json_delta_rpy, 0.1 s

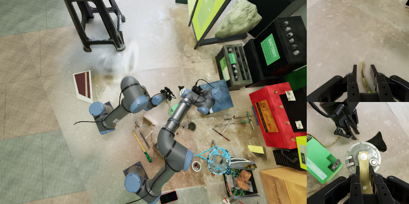R 730 66 194, -22 44 -87, 72 68 16, 19. L 615 189 31, 58 17 -80, 28 -96 0, 29. Camera 281 -95 1440, 11 20 -97, 87 -49 0

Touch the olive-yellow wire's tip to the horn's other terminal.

{"right": {"grip": 0.01}, "left": {"position": {"x": -1.0, "y": -0.5, "z": 0.4}, "grip": 0.32}}
